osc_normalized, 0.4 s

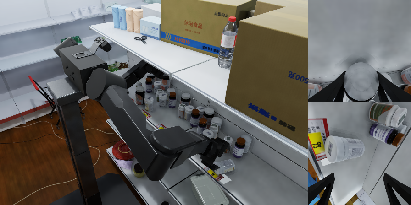R 348 -537 107, 68 -23 -70, 73 13 67, 83. L 558 123 170, 82 -13 -55, -16 -99 0, 48. Camera -298 -921 870, 49 67 -56, 81 -59 0

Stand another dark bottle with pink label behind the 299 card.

[-0.027, 0.014, -0.029, -0.218, 0.111, 0.239, -0.70, -0.047, 0.020, 0.178, 0.002, -0.014, -0.017, 0.89]
